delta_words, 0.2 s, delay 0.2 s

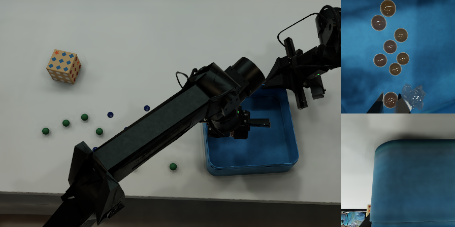R 199 817 429, -66 75 -4, 6 -1 -100, 3. L 117 828 316, 25 97 1, 95 -25 -18, 13. Camera 872, -2 91 40, 100 2 0

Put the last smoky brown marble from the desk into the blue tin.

R right 0 close 3 L right 17 down 13 away 1 tipright 1 close 13
